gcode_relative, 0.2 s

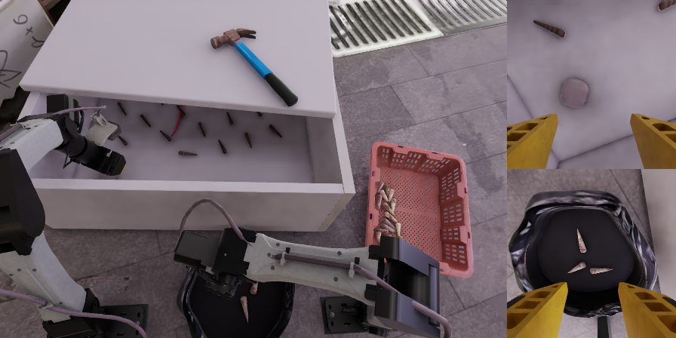R 98 20 195, 0 6 -100, 92 -39 -2, 52. L 408 355 145, 18 -15 -97, -43 -90 6, 75. Camera 13 12 926, 43 -8 -90, -4 -100 7

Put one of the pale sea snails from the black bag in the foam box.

T1 G91 G1 X-9.6 Y1.2 Z-19.2 A-1.0 B0.6 C3.6 S52.9
T2 G91 G1 X3.6 Y5.8 Z-11.1 A0.7 B1.4 C0.3 S75.9
